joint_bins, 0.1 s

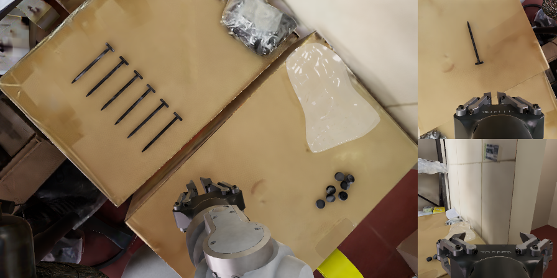R joints -104 59 70 135 42 -33 -22, 420 -334 205, 93 27 -25, 27 -96 0, 102. L joints 115 86 -56 -97 -27 -13 39, 494 86 91, 17 6 -98, -27 96 1, 13. Camera 596 150 729, -5 -12 -99, 1 -99 12

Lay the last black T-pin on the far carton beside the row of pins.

128 128 128 128 128 128 128 255 132 125 115 124 121 148 136 34
